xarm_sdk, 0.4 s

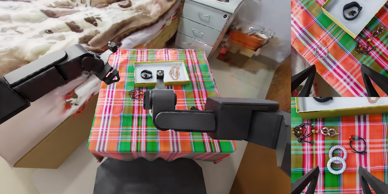R 475 -28 91, 44 -2 -90, -2 -100 1, 70. L 594 175 123, 34 -32 -89, -70 -71 -1, 82. Base. Camera 217 25 568, 50 0 -86, 0 -100 0
right.set_servo_cartesian([474.6, -27.6, 91.1, 179.2, -26.3, -0.9])
right.set_gripper_position(598)
left.set_servo_cartesian([594.3, 175.0, 123.1, -179.4, -27.7, -45.1])
left.set_gripper_position(694)
base.move(0.0, 0.0, 0.0)

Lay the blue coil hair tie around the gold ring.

right.set_servo_cartesian([461.6, -22.4, 67.9, 179.4, -27.2, -4.2])
right.set_gripper_position(609)
left.set_servo_cartesian([594.6, 173.9, 124.7, -179.4, -28.0, -45.2])
